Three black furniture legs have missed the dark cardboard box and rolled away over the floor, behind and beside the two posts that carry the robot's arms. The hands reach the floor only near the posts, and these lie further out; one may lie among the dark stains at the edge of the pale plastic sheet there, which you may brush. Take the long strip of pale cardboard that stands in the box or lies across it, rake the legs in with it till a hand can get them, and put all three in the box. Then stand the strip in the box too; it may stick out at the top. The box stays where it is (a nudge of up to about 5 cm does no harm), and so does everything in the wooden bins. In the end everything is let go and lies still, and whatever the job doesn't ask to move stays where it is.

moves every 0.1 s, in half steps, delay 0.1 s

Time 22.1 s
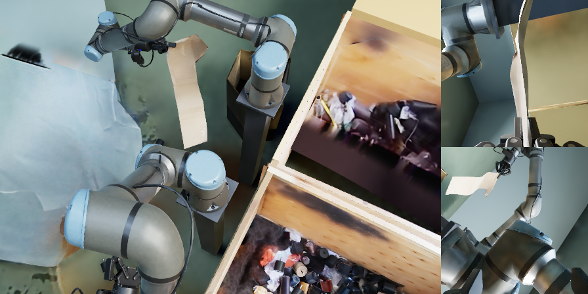C564 R438791313514492599433425504087 L454839539597491480512598515009

R469626594508506526500
R470646622508506530500
R478654648510508534500
R492654670511508536500
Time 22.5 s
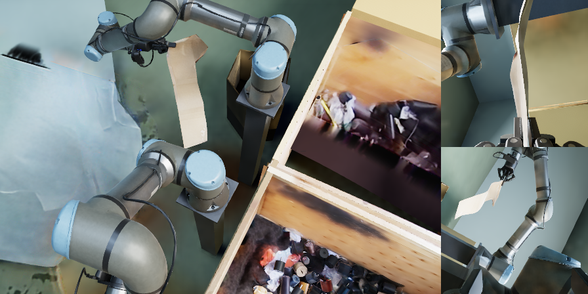C564 R433814330519491598447415502087 L454839539597491480512598515009

R507648688513508538500
R527634700513508538500
R547616707515508540500
R567596703515508540500
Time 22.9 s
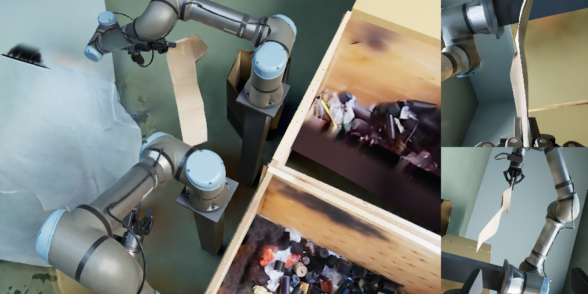C564 R435840364527489596468405497087 L454839539597491480512598515009

R581576693515506536500
R589554675514506532500
R590536653514506530500
R586520629514506528500
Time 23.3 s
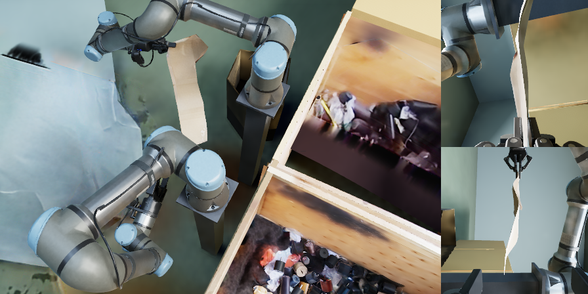C564 R449854398534487593490401489087 L454839539597491480512598515009

R577510601512504522500
R561502575508502516500
R537500545504502508500
R516498520
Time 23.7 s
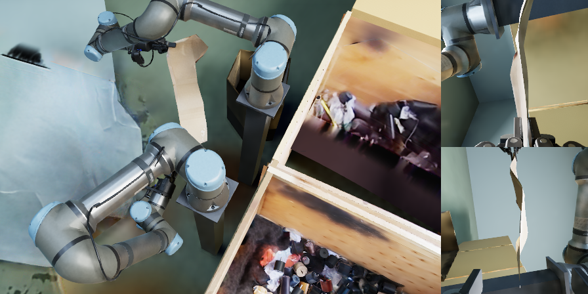C564 R462856416538486591503401483087 L454839539597491480512598515009

R504500504
hold
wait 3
R504498508
R508498516502498502500
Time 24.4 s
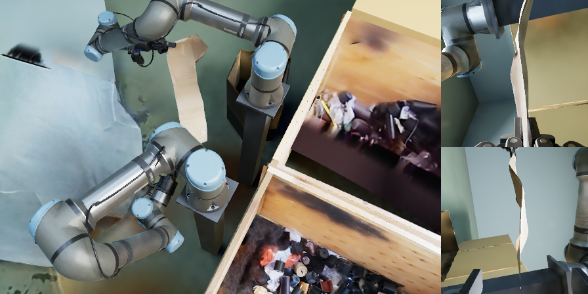C564 R463856417538485591504402483087 L454839539597491480512598515009

R512496526502498502462
R512496526502500500462
R512496526502500500462
R510498522502500500478
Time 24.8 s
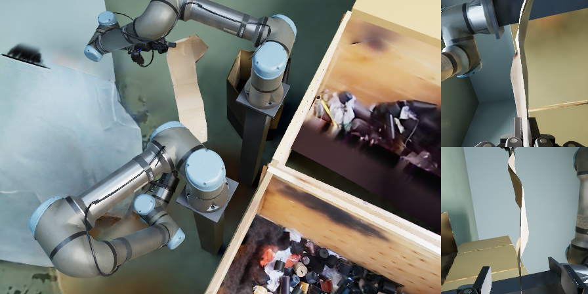C564 R465855421538485591504402482064 L454839539597491480512598515009

R510496520502500500493
R506498514
R506496514
R506498512
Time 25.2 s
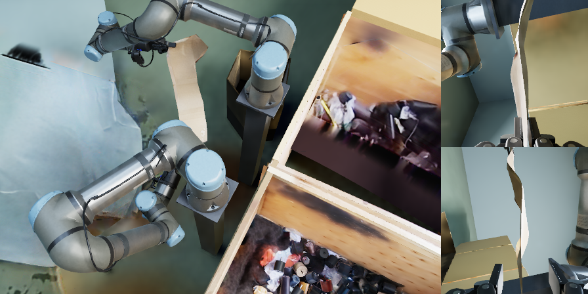C564 R467855424538484591504402481050 L454839539597491480512598515009

R508496514
R508498512
R508498512
R506498510
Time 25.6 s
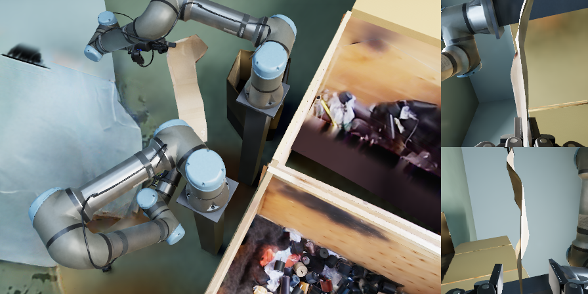C564 R468855427538484591504402481050 L454839539597491480512598515009

R506498510
R504498510
R504498508
R504498508502498500500
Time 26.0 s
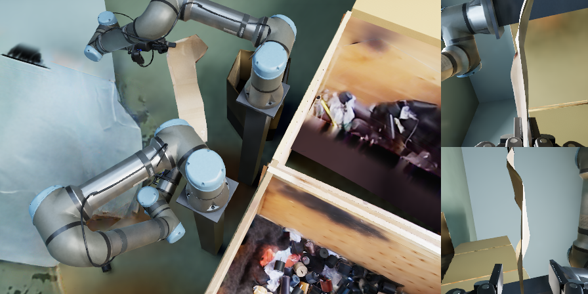C564 R468855428538484591504402481050 L454839539597491480512598515009

R504498506
R504498506
R502498504
R504498506
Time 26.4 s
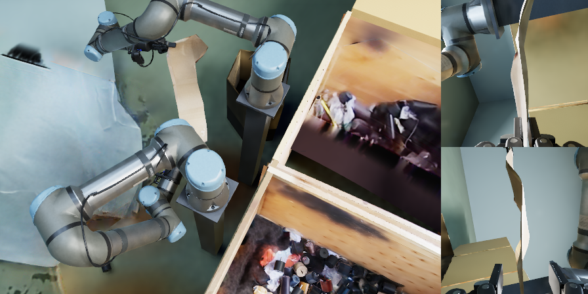C564 R469854429537483591505402480050 L454839539597491480512598515009

R504498506
R504498506
R504498506
R504498506
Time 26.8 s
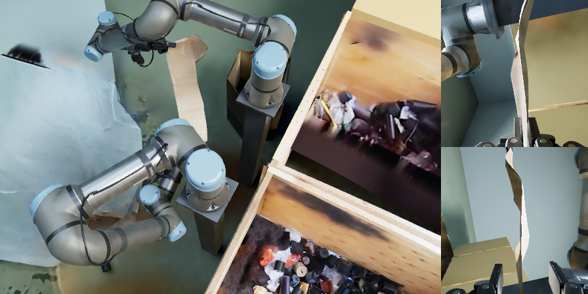C564 R470854430537483591505402480050 L454839539597491480512598515009

R504498506
R504498506
R502500506
R502498504500500500460
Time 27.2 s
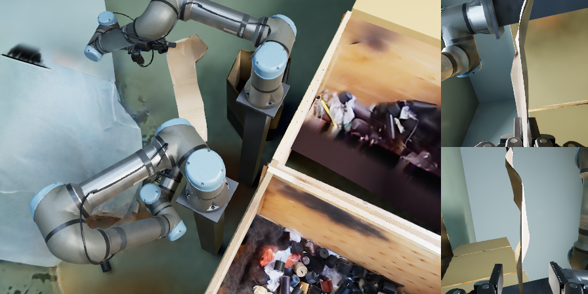C564 R470854431537483591505402480050 L454839539597491480512598515009

R502498502500500500460
R500500500500500500460
R500500500500500500465
R500500500500500500481
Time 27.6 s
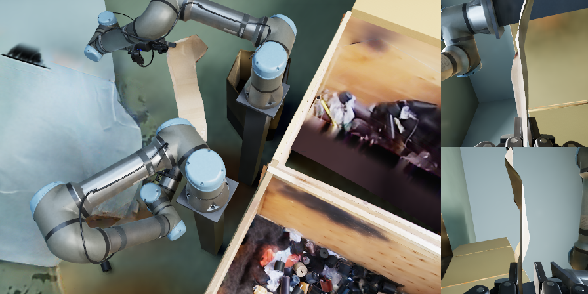C564 R470854431537483591505402480014 L454839539597491480512598515009

R500500500500500500490
R500500500500500500492
R500500500500500500492
R500500500500500500492
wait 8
L500500500500500500540
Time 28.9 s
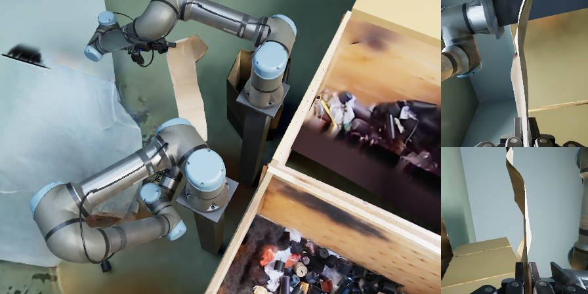C564 R470854431537483591505402480008 L454839539597491480512598515009

L500500500500500500540
L500500500500500500540
L500500500500500500540
L500500500500500500540
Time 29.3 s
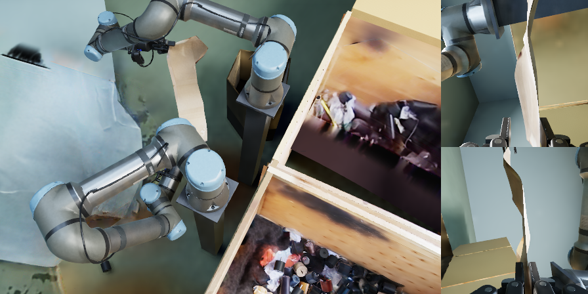C564 R470854431537483591505402480008 L454839539597491480512598515038

L500500500500500500528
L500500500500500500516
hold
hold
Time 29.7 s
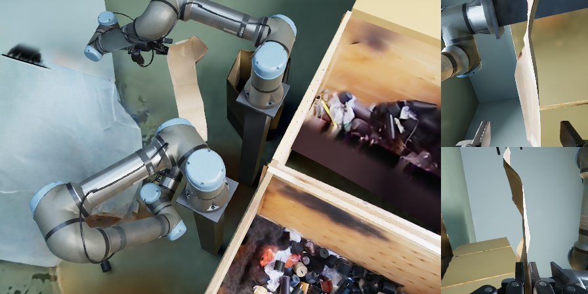C564 R470854431537483591505402480008 L454839539597491480512598515072

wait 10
L504500516500508510500
L509500558497526536500
L514494618495548568500
L517480674499560594500
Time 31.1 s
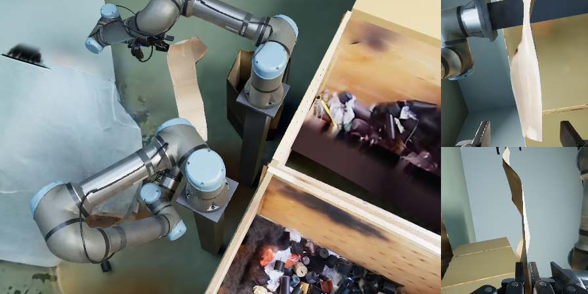C564 R470854431537483591505402480008 L455840545595504470501599514072

L521460702505558600500
L525446696513546590500
L524454642511528562500
L513474570508512530500
